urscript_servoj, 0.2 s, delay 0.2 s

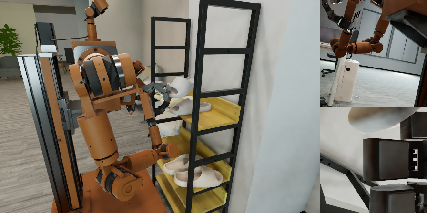R joints 100 -84 -115 -73 -20 -90 -47, 347 -103 970, 97 -20 10, 16 33 -93, 0, tips -140 -60 122, -133 -92 119, -69 -80 92, -50 -104 78. L joints -147 -74 35 25 31 140 -118, 208 353 742, 26 -93 -28, -49 -37 79, 94, tips -132 47 138, -187 154 121, -162 183 121, -133 207 109. Camera -31 -916 1230, 35 87 -34, 93 -37 0
servoj([1.7540, -1.4608, -1.9987, -1.2797, -0.3534, -1.5774, -0.8217]) # right
rq_move(255) # right
set_thumb([-0.140, -0.060, 0.122]) # right
set_index([-0.133, -0.092, 0.119]) # right
set_middle([-0.069, -0.080, 0.092]) # right
set_ring([-0.050, -0.104, 0.078]) # right
servoj([-2.5719, -1.2961, 0.6072, 0.4423, 0.5359, 2.4368, -2.0676]) # left
rq_move(56) # left
set_thumb([-0.132, 0.047, 0.138]) # left
set_index([-0.187, 0.154, 0.121]) # left
set_middle([-0.162, 0.183, 0.121]) # left
set_ring([-0.133, 0.207, 0.109]) # left

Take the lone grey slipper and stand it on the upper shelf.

servoj([1.5747, -1.4541, -1.8620, -1.4238, -0.3974, -1.3954, -0.9594]) # right
set_index([-0.132, -0.092, 0.120]) # right
set_middle([-0.069, -0.079, 0.092]) # right
servoj([-2.5781, -1.3272, 0.6697, 0.4174, 0.4861, 2.4367, -2.0548]) # left
rq_move(57) # left
set_index([-0.187, 0.153, 0.121]) # left
set_middle([-0.163, 0.184, 0.120]) # left
set_ring([-0.134, 0.207, 0.109]) # left
